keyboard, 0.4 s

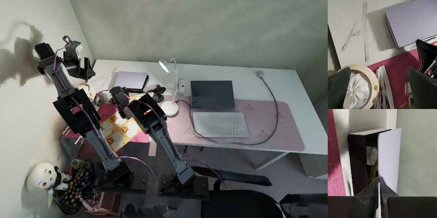R -232 802 679, -36 33 87, 2 -93 36, 2. L -379 626 646, 36 51 78, 91 -2 -41, 81. Camera 856, 1 83 56, 100 -1 0

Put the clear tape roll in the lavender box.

R> r1 s1 x2
